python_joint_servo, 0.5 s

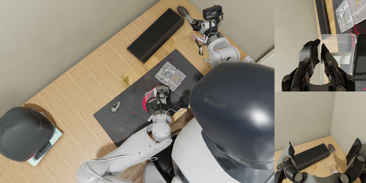R joints -88 -83 103 -138 -91 13 45, 450 -391 351, 93 -37 -4, -37 -93 0, 121. L joints 25 -60 16 -121 112 7 -52, 330 -92 160, 65 -68 -34, -36 12 -92, 2. Camera 158 216 1197, 22 -19 -96, -66 -76 0
right.servo_j([-1.537, -1.448, 1.796, -2.414, -1.585, 0.221, 0.788])
right.gripper.move(0.121)
left.servo_j([0.438, -1.049, 0.284, -2.111, 1.959, 0.125, -0.901])
left.gripper.move(0.002)

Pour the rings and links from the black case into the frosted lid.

left.servo_j([0.435, -0.978, 0.229, -1.979, 1.876, 0.157, -0.668])
left.gripper.move(0.000)
